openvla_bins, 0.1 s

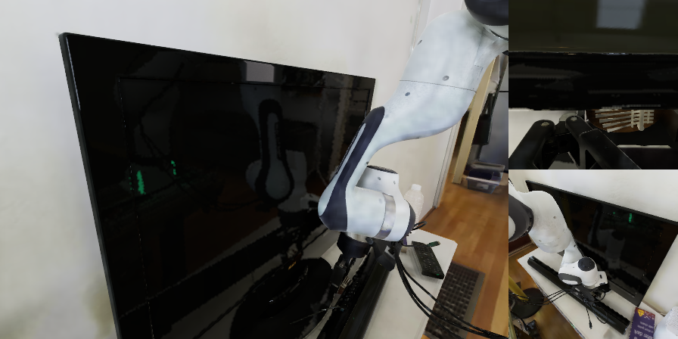R 234 314 689, -17 92 35, -60 19 -78, 70. Camera 524, 1 -95 -31

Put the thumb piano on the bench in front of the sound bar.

128 113 122 128 128 128 87
